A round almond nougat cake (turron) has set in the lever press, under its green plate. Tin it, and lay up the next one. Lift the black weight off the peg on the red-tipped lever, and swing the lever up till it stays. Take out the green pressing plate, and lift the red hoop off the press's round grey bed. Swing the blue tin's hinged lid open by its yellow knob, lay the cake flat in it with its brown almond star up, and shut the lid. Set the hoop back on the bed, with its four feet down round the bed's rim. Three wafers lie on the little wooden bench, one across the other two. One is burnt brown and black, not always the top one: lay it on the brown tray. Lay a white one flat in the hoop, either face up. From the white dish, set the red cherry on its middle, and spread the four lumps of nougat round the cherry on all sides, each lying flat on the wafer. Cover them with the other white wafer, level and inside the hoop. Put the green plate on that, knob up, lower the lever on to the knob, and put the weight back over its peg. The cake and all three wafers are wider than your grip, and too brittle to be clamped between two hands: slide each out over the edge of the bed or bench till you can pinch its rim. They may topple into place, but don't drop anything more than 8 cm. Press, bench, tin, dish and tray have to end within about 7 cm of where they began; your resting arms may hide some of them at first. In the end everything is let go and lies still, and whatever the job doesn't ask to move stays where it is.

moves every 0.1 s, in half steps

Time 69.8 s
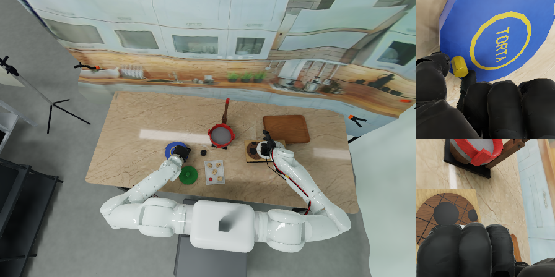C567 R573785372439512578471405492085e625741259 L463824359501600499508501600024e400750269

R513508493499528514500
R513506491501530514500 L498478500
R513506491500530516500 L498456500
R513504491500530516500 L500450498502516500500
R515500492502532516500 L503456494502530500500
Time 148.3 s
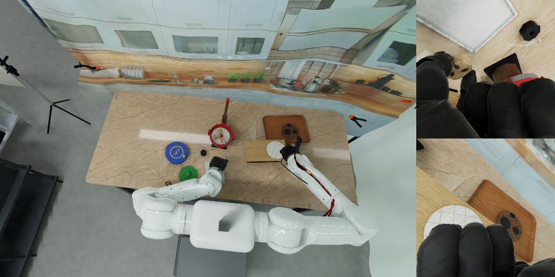C567 R611783368497501600501400501089e635715254 L519807339512599498506501600021e426766284

L521446588502486498490
L518458579504488498490
L515468571502488498490
L510480543500492500490
L510484545500492500490
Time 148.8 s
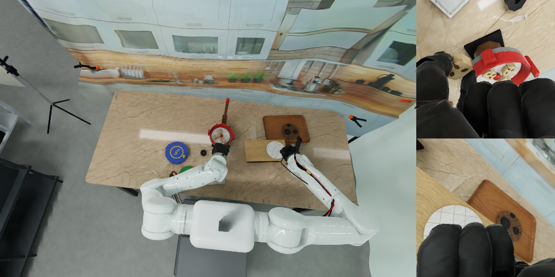C567 R611783368497501600501400501089e635715254 L522799356513599500496500600021e435766293

L514486559500490500490e540502520
L513480575502488498490e547498526
L510486543500494498490
L510492545500494500490
L514500561500490500490
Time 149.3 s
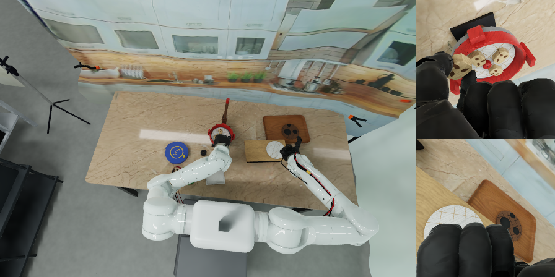C567 R611783368497501600501400501089e635715254 L524796367512599501489500599021e442765298

L516496577502488500490
L510496545500492498490
L510506543500492498490
L513518555500490500490
L512520559500490500490
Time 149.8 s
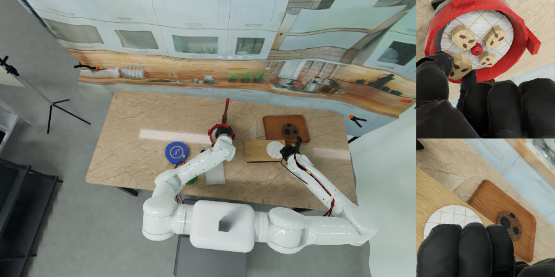C567 R611783368497501600501400501089e635715254 L527799383512599503480500598021e452763303

L510512541500494500490
L506518525500496500490
L508524517
L505526512500496500490
L503522510
